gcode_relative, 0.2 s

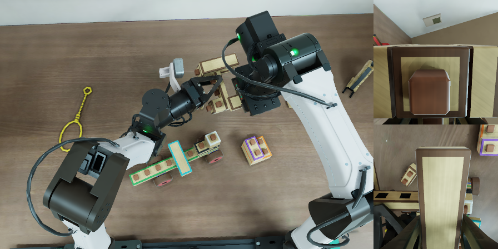R 327 -110 255, 18 12 -98, -93 -31 -20, 30. L 401 -55 198, 52 -85 1, -23 -12 97, 31. Camera 29 31 896, 35 -1 -94, -3 -100 0

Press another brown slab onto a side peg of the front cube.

T1 G91 G1 X1.1 Y6.7 Z-3.6 A0.2 B-0.5 C-0.1 S0.0
T2 G91 G1 X0.0 Y0.0 Z0.0 A0.0 B0.0 C0.0 S0.0
